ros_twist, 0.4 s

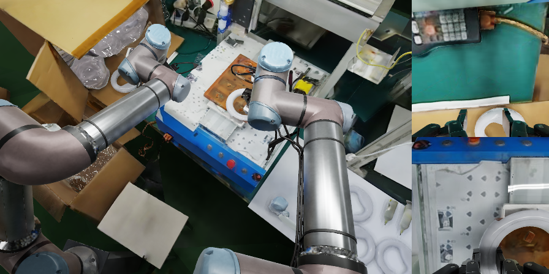R 652 -154 240, 13 -4 -99, 34 94 0, 23. L 760 306 134, 16 34 -93, -90 43 1, 49. Camera 186 -100 994, 39 11 -91, 28 -96 0

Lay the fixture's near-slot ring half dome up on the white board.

right_twist: {linear: {x: -0.001, y: 0.000, z: 0.060}, angular: {x: 0.00, y: 0.00, z: 0.00}}
right_gripper: {position: 0.000}
left_twist: {linear: {x: 0.000, y: 0.000, z: 0.000}, angular: {x: 0.00, y: 0.00, z: 0.00}}
left_gripper: {position: 0.049}
